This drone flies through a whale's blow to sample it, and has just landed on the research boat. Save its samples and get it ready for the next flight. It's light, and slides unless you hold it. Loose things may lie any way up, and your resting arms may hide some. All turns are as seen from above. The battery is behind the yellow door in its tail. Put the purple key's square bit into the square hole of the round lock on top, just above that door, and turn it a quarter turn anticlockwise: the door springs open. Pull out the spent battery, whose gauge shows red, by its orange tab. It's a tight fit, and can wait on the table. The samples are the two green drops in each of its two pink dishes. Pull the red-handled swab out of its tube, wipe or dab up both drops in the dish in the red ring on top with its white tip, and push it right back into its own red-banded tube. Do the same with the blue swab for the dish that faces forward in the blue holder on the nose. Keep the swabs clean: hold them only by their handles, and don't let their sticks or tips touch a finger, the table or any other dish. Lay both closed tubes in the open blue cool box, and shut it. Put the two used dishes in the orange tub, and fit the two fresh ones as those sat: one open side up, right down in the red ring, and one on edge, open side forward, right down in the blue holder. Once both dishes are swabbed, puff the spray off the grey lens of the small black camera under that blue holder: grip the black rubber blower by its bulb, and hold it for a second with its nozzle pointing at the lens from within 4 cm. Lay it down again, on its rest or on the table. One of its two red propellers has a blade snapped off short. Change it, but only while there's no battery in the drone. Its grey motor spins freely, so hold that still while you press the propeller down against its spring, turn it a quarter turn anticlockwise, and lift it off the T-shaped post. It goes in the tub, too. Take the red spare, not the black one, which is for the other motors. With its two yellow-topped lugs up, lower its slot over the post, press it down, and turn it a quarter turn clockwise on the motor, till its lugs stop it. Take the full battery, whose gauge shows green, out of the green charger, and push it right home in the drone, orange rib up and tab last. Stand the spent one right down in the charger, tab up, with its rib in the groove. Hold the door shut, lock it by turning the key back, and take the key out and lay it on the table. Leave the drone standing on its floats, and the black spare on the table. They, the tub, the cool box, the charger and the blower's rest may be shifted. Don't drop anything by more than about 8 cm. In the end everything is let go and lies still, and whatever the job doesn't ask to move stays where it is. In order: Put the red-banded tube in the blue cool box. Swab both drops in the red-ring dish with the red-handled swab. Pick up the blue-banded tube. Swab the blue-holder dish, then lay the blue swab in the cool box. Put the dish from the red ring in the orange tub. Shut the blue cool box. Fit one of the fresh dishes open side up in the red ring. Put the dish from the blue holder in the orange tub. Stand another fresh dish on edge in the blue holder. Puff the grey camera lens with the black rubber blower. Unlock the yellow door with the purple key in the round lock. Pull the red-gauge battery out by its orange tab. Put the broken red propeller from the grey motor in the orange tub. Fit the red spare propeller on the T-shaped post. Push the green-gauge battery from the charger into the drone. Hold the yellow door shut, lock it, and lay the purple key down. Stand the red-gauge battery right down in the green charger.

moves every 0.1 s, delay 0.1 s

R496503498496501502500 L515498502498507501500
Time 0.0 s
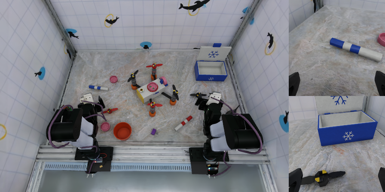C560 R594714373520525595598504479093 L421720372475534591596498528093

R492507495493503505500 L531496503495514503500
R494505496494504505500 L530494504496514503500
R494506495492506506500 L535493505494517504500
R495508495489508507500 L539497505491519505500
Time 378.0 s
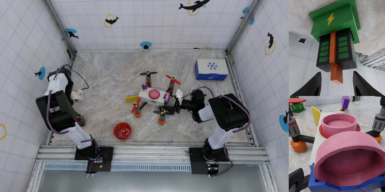C560 R530717366411526537538501592089 L385711352456586475549500413038

R502503499
R502503498
R502503499
R501502499
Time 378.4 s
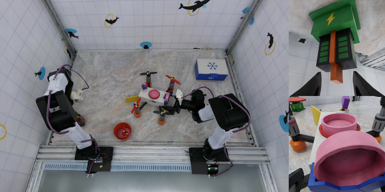C560 R530717366411526537538500592089 L385711352456586475549500413038

R501502499
R501501499
hold
hold
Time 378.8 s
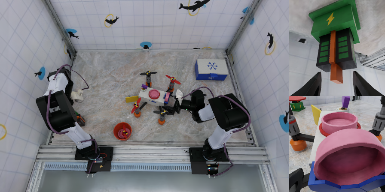C560 R530717366411526537538500592089 L385711352456586475549500413038

R497500501499499501500 L501500500499499499462
R495500503499497501500 L501500500499500499462
R493500505500496501500 L501500500499500499485
R491499507500495501500 L501500500499500499494
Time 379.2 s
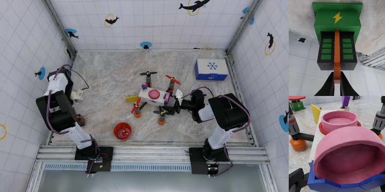C560 R530718366411527537538501592089 L385711352455586475549500413007

R490497507501494501500 L501500500500500499494
R488497505501492501500 L501500500500500499494
R489498501500492501500
R491499498500493501500
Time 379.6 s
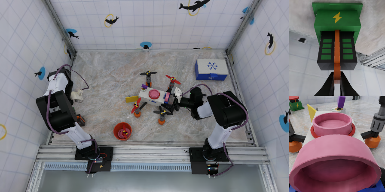C560 R528717369410527535537500593089 L385711352455586475549500413007

R493499496499494501500
R494499496500495501460
R494498497500495502460
R495497499501496502460
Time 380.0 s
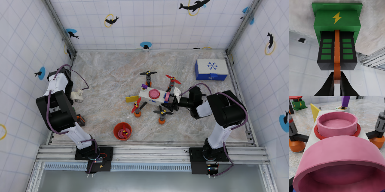C560 R528718369410527533534501594075 L385711352456586475549500413007

R495497500501497502460
R496497499500498501460
R497497499
R497497498
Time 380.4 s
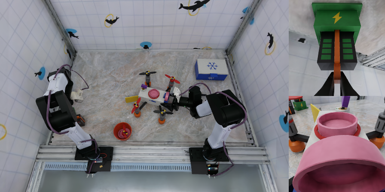C560 R527718369409527532533501594075 L385711352456586475549500413007

R498497498
R498497499
R498497499
R498498499
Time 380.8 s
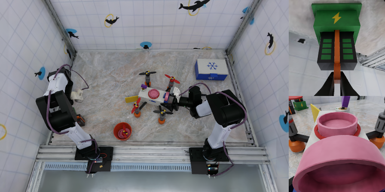C560 R527718369409527531533501595075 L386711352456586475549500413007

R499498499
R500498499
R500498499
R500498499
R500498499
R500498499
R500498499
R500498499
R500498499
R500498499
R500498499 L500491501
L500483501
L500475501
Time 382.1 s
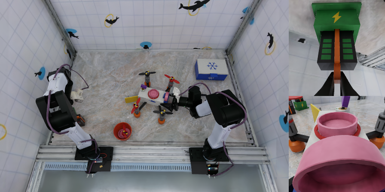C560 R527718369409527531532501595075 L386709352456586475549499413007

L500473500
L500472499
L500471498
R497498501500497501490 L504472499502501496494
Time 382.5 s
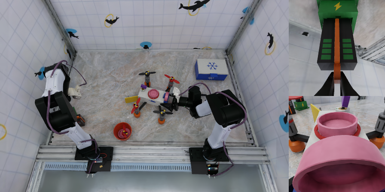C560 R527718369409527531532501595075 L385700353456587476549500413007

R494498502500494501490 L507473499503502491494
R491498504500491500490 L517481502505503485494
R489498506501490500490 L525488505507505480494
R488500506501489500490 L535502509507507476494
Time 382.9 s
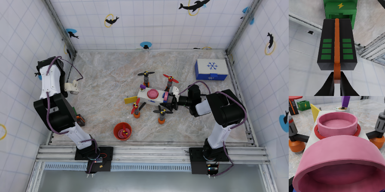C560 R525717369407528526528503596075 L388694355466592481548499412007

R488501506502489500490 L541510512508508474494
R488501506502489500490 L543518513509508474494
R488501506502489500490 L544525513509508473494
R491502504502491501490 L533522509507506480494
